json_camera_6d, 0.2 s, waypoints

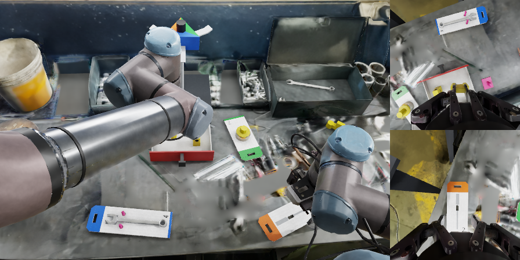R 280 205 859, -4 59 81, -45 -73 51, 74. L -79 -5 936, -3 59 81, -96 -24 13, 25. Camera 847, 3 -59 -81
{"right": {"position": [0.280, 0.205, 0.859], "rotation": [-0.894, 0.339, -0.292, -0.445, -0.733, 0.514], "gripper": 0.074}, "left": {"position": [-0.079, -0.005, 0.936], "rotation": [-0.273, 0.771, -0.575, -0.961, -0.240, 0.134], "gripper": 0.025}}

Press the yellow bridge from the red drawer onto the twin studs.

{"right": {"position": [0.280, 0.205, 0.859], "rotation": [-0.895, 0.337, -0.293, -0.444, -0.733, 0.515], "gripper": 0.075}, "left": {"position": [-0.090, 0.024, 0.908], "rotation": [-0.473, 0.702, -0.533, -0.880, -0.400, 0.254], "gripper": 0.000}}
